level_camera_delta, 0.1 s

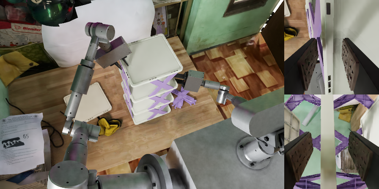R 174 1063 676, -97 0 22, 0 100 -1, 43. L -93 875 630, 32 94 14, 87 -35 35, 28. Base. Camera 1408, 0 88 47, 100 0 0

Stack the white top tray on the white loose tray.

R497500501500500500492 L501504500500500500494 B500500500
